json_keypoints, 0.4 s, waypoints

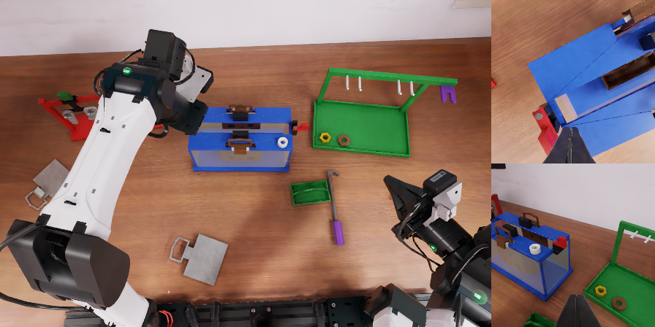R 232 -236 254, 85 48 -20, 50 -87 1, 0. L 409 134 193, 30 -16 -94, -47 -88 0, 0. Camera 72 27 797, 35 -1 -94, -4 -100 0
{"right": {"points": [129.4, -294.2, 278.1, 226.6, -227.4, 253.4, 236.5, -244.8, 253.7]}, "left": {"points": [373.4, 153.7, 305.8, 404.4, 125.6, 192.9, 413.9, 143.2, 192.9]}}

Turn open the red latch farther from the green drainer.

{"right": {"points": [129.3, -294.4, 278.1, 226.5, -227.7, 253.5, 236.4, -245.0, 253.9]}, "left": {"points": [368.6, 154.3, 296.9, 401.9, 125.3, 184.9, 411.6, 142.8, 185.1]}}
